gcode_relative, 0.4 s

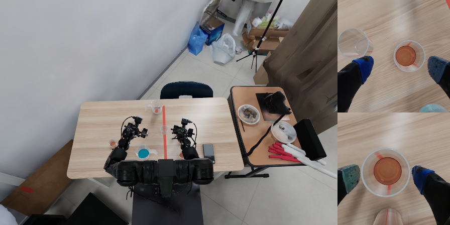R 390 -139 48, 56 -16 -81, -25 -97 1, 66. L 376 165 104, 53 -24 -82, -41 -91 0, 70. Camera -171 5 1276, 50 -3 -87, -3 -100 2

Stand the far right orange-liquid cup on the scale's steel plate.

T1 G91 G1 X-0.1 Y-0.4 Z-2.2 A0.2 B0.1 C0.0 S46.9
T2 G91 G1 X0.0 Y0.0 Z0.0 A0.0 B0.0 C0.0 S69.9
